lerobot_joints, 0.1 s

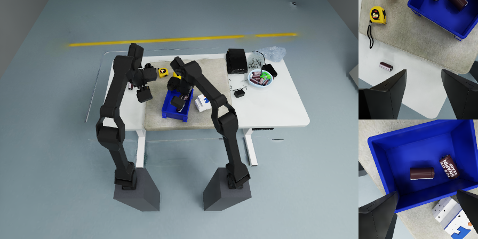R joints 31 125 124 -77 0 -32, 397 -9 138, 17 10 -98, 88 -46 11, 74. L joints -10 103 111 -76 1 61, 396 180 228, 37 -8 -93, -89 -33 -33, 43. Camera -192 8 920, 50 0 -86, -1 -100 -1
{"right_j1.pos": 31.3, "right_j2.pos": 125.0, "right_j3.pos": 124.0, "right_j4.pos": -77.4, "right_j5.pos": 0.2, "right_j6.pos": -31.7, "right_grip.pos": 87, "left_j1.pos": -10.1, "left_j2.pos": 102.7, "left_j3.pos": 110.7, "left_j4.pos": -75.8, "left_j5.pos": 0.6, "left_j6.pos": 61.5, "left_grip.pos": 50}

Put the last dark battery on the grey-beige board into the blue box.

{"right_j1.pos": 31.2, "right_j2.pos": 123.4, "right_j3.pos": 123.0, "right_j4.pos": -77.7, "right_j5.pos": 0.0, "right_j6.pos": -31.8, "right_grip.pos": 87, "left_j1.pos": -10.1, "left_j2.pos": 102.7, "left_j3.pos": 110.7, "left_j4.pos": -75.8, "left_j5.pos": 0.6, "left_j6.pos": 61.5, "left_grip.pos": 51}
